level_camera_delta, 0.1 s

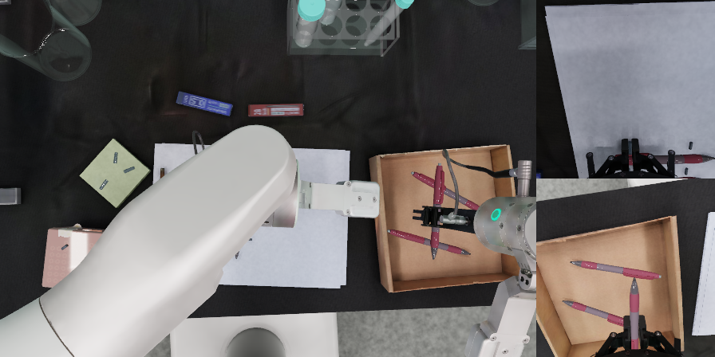R 242 516 -32, 0 100 0, -100 0 8, 9. L -14 578 1, -1 100 0, -4 0 -100, 4. Camera 594, 2 100 4, 100 -2 0

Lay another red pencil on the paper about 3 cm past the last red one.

R500500500500500500491 L499499501500500500515
